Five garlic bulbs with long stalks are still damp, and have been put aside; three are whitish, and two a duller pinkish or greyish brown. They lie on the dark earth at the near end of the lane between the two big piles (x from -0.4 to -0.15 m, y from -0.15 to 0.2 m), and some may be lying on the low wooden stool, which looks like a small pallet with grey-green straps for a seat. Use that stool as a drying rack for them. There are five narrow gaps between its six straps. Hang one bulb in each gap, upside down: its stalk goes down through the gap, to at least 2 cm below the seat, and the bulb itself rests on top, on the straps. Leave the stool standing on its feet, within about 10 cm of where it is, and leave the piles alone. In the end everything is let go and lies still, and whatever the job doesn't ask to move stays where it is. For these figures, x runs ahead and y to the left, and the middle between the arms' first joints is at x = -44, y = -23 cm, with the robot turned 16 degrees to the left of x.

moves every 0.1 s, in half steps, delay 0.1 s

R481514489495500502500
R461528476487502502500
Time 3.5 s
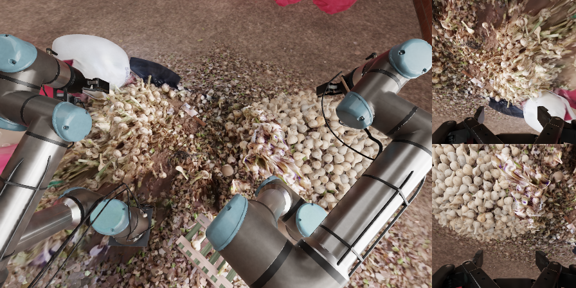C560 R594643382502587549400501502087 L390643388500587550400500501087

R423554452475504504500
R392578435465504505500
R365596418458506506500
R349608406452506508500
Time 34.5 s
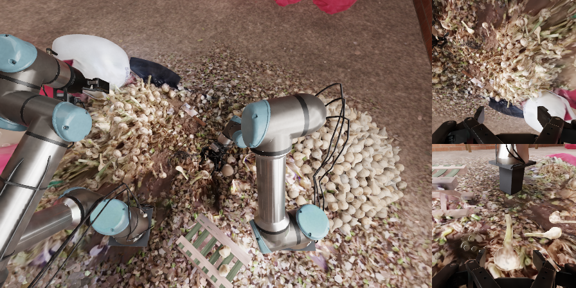C560 R480765361447564445428500570080 L390643388500587550400500501087

R493530492
R494530490
R494530490
R496524491
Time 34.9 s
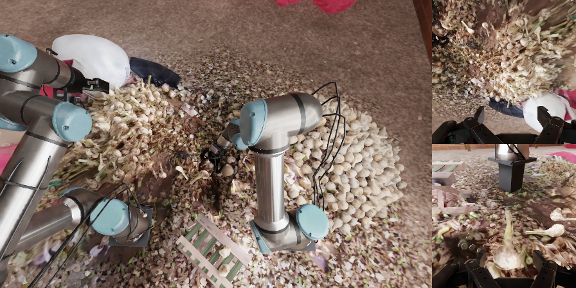C560 R479768361446564445428500570080 L390643388500587550400500501087

R495522493
R495522493
R495520493
R495518493
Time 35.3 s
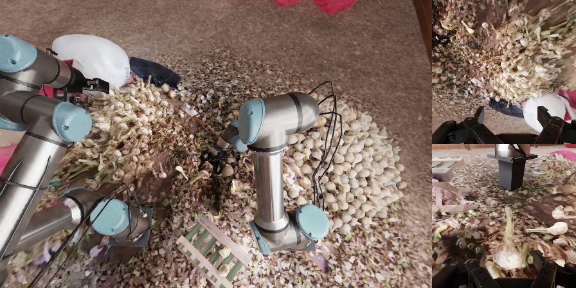C560 R479771360446564445428500570080 L390643388500587550400500501087

R497516494
R497516494
R498512495500500500460
R497508496500500500460
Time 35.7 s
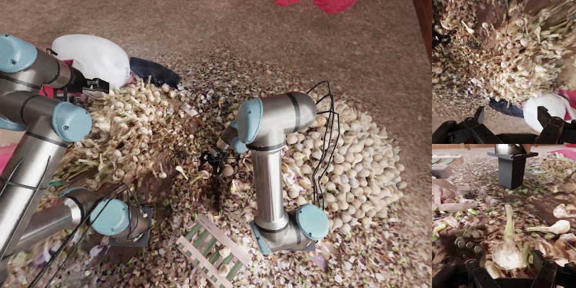C560 R478773360446564445428500570080 L390643388500587550400500501087

R499504497500500500460
hold
R499502497498500499460
R499500497498500499460
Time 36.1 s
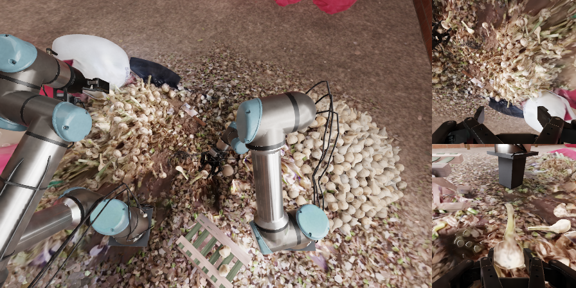C560 R478773360446564446428499570051 L390643388500587550400500501087

R499500497498500499460
R499500497498500499460
hold
hold
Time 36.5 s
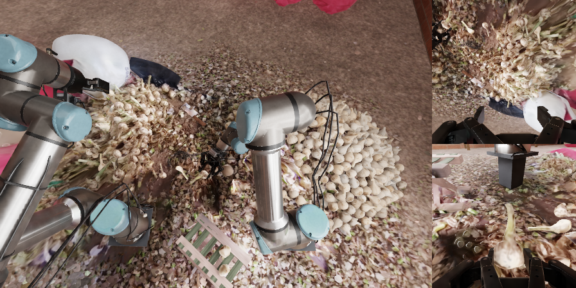C560 R478773359446564445428500570051 L390643388500587550400500501087

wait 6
R503476504
R506450506
R511414504502500497490
R515384502504500493490
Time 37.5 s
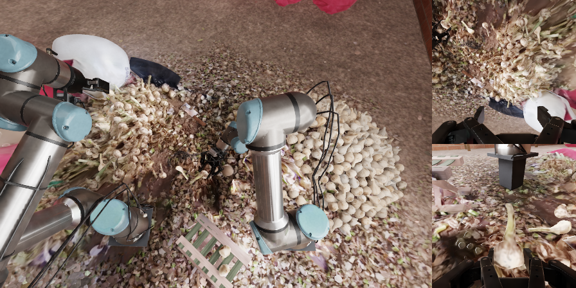C560 R478770360447564445428501570051 L390643388500587550400500501087

R518366469507502474490
R521356438513504457490
R521354397520506436490
R523354369525510418490
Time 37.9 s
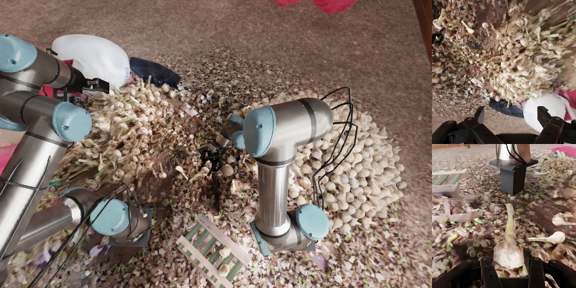C560 R480754355455572447429507570051 L390643388500587550400500501087

R526360347531512407490
R528366332537514401490
R529376321541516399490
R532386312545516399490
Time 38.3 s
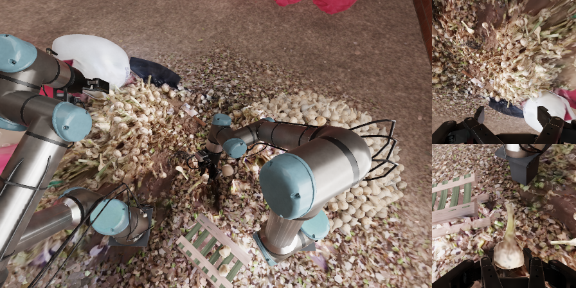C560 R483740339481588457437523574051 L390643388500587550400500501087

R531396309550518399490
R532402305551518400490
R530416299555516402490
R530428295557514403490
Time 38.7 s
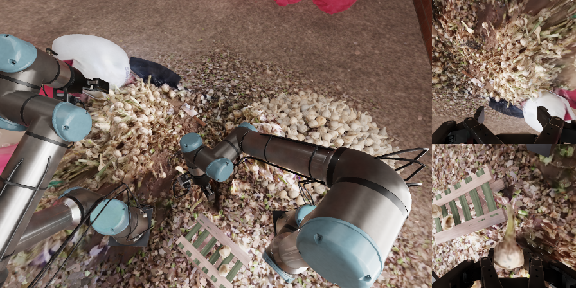C560 R487726313524594476457533584051 L390643388500587550400500501087

R531440290560512405490
R532450288562512406490
R530460295561510412490
R529470301559508416490
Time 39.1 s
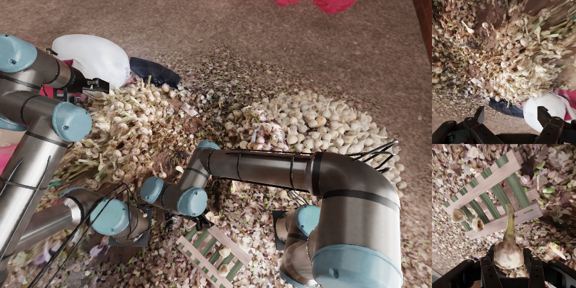C560 R490719287560580494475526593051 L390643388500587550400500501087

R523494345548504435490
R516514385535502453490
R511520431523500472490
R505518462513500485490
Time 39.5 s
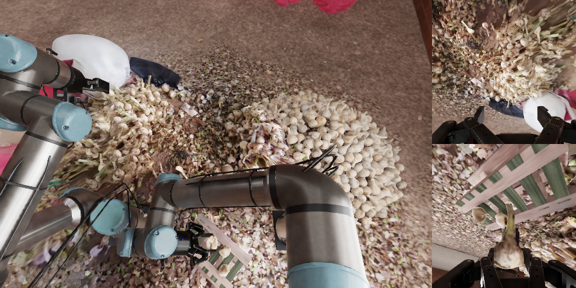C560 R493719270578562506482514597051 L390643388500587550400500501087

R503510479507500492490
R501506489
R501502494
hold
